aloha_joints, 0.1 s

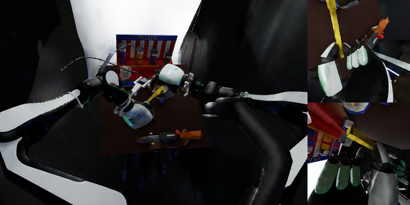R joints -30 -67 69 -21 32 -41, 459 -24 98, -35 74 -58, -70 -62 -36, 29, tips 45 100 69, 47 46 72, 21 76 6, 35 73 -11, 48 72 -25. L joints 14 -65 66 135 -73 34, 385 53 87, 47 0 -88, -72 -57 -39, 9, tips 31 -88 70, 31 -52 72, 20 -73 13, 36 -71 1, 49 -73 -16. Camera -34 159 800, 52 -20 -83, -16 -98 13
[0.246, -1.139, 1.147, 2.364, -1.269, 0.588, 0.09, 0.031, -0.088, 0.070, 0.031, -0.052, 0.072, 0.020, -0.073, 0.013, 0.036, -0.071, 0.001, 0.049, -0.073, -0.016, -0.519, -1.171, 1.200, -0.360, 0.567, -0.713, 0.31, 0.045, 0.100, 0.069, 0.047, 0.046, 0.072, 0.021, 0.076, 0.006, 0.035, 0.073, -0.011, 0.048, 0.072, -0.025]

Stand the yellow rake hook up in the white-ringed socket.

[0.246, -1.139, 1.147, 2.364, -1.270, 0.588, 0.00, 0.031, -0.089, 0.070, 0.031, -0.051, 0.072, 0.020, -0.073, 0.013, 0.036, -0.071, 0.001, 0.049, -0.073, -0.016, -0.531, -1.191, 1.220, -0.359, 0.577, -0.709, 0.36, 0.045, 0.100, 0.069, 0.047, 0.046, 0.072, 0.021, 0.076, 0.006, 0.035, 0.073, -0.011, 0.048, 0.072, -0.025]
